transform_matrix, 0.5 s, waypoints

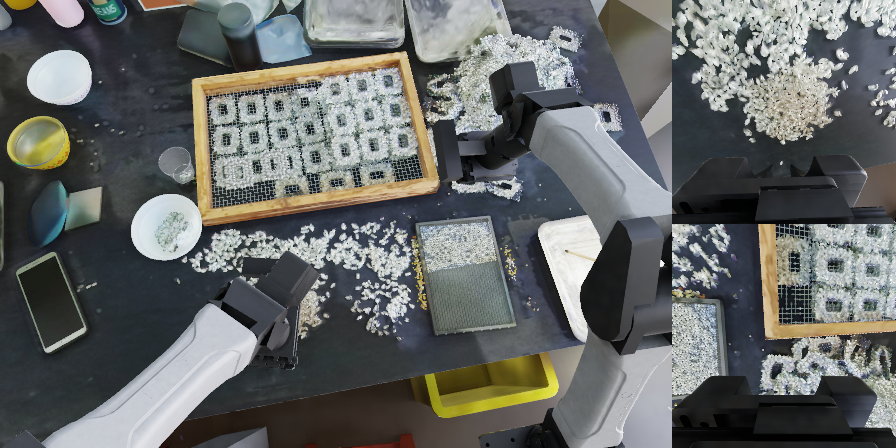R 462 -334 38, 20 19 -96, 98 -7 19, 30. L 195 88 21, 1 -1 -100, -25 -97 0, 26. Camera 144 -8 763, 34 -5 -94, -18 -98 -1
right matrix: 0.026 0.979 0.203 0.462 0.980 -0.065 0.188 -0.334 0.198 0.194 -0.961 0.038; gripper: 0.030
left matrix: 0.968 -0.250 0.009 0.195 -0.250 -0.968 -0.007 0.088 0.011 0.004 -1.000 0.021; gripper: 0.026

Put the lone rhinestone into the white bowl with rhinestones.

right matrix: 0.038 0.981 0.190 0.462 0.978 -0.076 0.192 -0.335 0.203 0.179 -0.963 0.031; gripper: 0.029
left matrix: 0.967 -0.253 -0.009 0.194 -0.253 -0.967 0.014 0.089 -0.012 -0.012 -1.000 0.011
